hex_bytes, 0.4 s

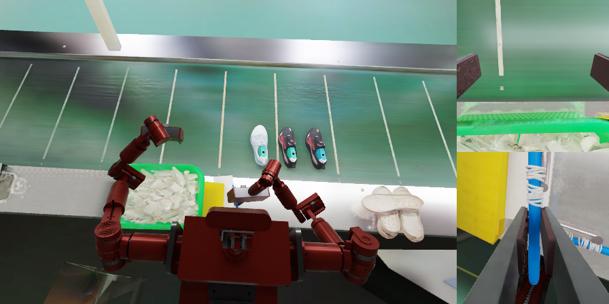R 57 1225 361, -32 95 0, 94 31 15, 9. L -259 1117 626, 2 96 28, 100 -1 -5, 94. Camera 1298, 1 89 46, 100 -1 0

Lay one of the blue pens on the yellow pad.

8D03D8A0D8C78FBA7FFFF80080080080080080001D
